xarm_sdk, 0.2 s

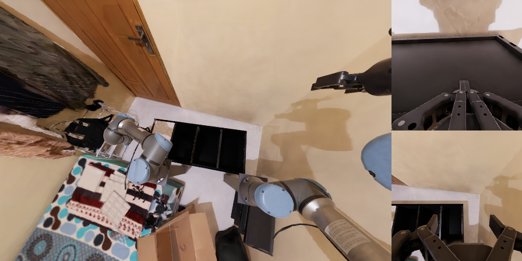R 374 -362 1275, 49 1 -87, -1 -100 -1, 88. L 379 771 269, 10 -40 -91, 99 1 10, 1. Camera 71 -20 1598, 31 15 -94, 18 -98 -10
right.set_servo_cartesian([374.3, -362.3, 1275.3, -179.4, -29.0, -0.6])
right.set_gripper_position(850)
left.set_servo_cartesian([378.9, 770.5, 268.6, 173.6, 23.6, 87.8])
left.set_gripper_position(10)

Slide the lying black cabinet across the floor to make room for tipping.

left.set_servo_cartesian([382.8, 761.8, 265.6, 173.6, 24.3, 87.7])
left.set_gripper_position(4)
